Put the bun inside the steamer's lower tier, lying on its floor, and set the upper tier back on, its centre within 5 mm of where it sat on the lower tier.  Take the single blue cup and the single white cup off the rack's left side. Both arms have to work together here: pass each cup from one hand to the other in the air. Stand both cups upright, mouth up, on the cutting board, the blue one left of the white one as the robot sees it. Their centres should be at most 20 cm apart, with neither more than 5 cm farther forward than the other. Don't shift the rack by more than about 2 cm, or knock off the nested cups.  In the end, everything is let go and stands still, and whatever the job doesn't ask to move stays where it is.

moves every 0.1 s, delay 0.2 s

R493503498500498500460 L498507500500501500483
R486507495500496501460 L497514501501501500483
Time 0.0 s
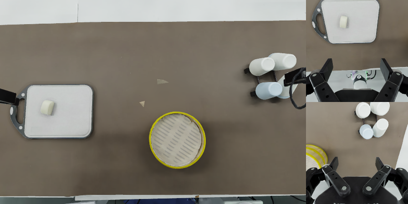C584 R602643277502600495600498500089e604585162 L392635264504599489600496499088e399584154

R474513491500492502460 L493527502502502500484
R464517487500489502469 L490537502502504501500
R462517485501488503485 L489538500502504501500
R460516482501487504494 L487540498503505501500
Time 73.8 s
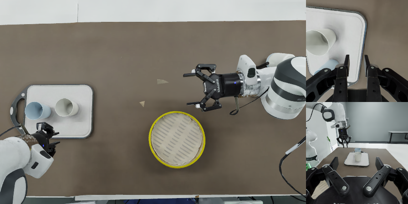C584 R517653275401500489489501599088e603593179 L404685235499600509511509401030e401584114

L502499499
hold
L500502502
L500502502
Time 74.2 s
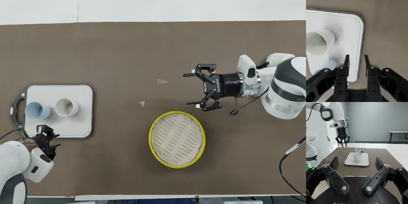C584 R517653275401500489489501599088e603593179 L405684234499599510510510401030e401585112

L500502502
L500501502
L501501502
L501501502
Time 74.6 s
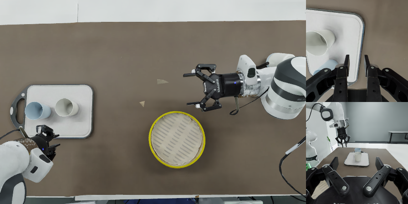C584 R517653275401500489489501599088e603593179 L405684234500599510511510401030e400585112

L501501502
L500501502
L500501502
L500501502
L500501502
L500501502
L500501502
L500501502
L500500503
L500499503
L500499503
L500499502
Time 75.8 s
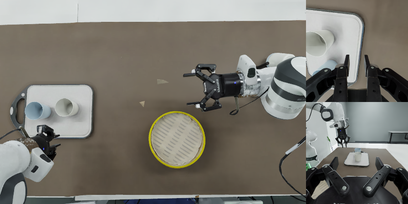C584 R517653275401500489489501599088e603593179 L405684234500600510511510401030e400585112

hold
hold
hold
hold
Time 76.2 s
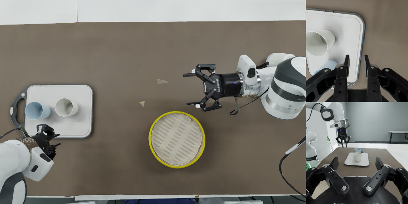C584 R517653275401500489489501599088e603593179 L405684234500600510511510401030e400585113

hold
hold
hold
hold
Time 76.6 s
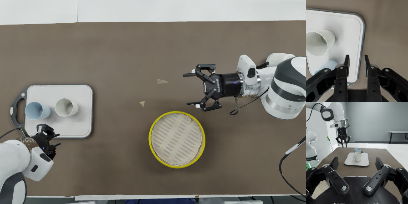C584 R517653275401500489489500599088e603593179 L405684234500600510511510401030e400585113

hold
hold
hold
hold
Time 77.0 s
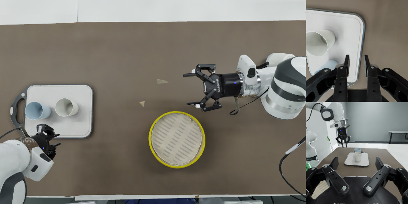C584 R517653275401500489489500599088e603593179 L405684234500600510511510401030e400585113

hold
hold
hold
hold
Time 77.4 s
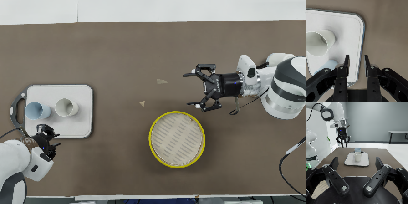C584 R517653275401500489489500599088e603593179 L405684234500600510511510401030e400585113

done
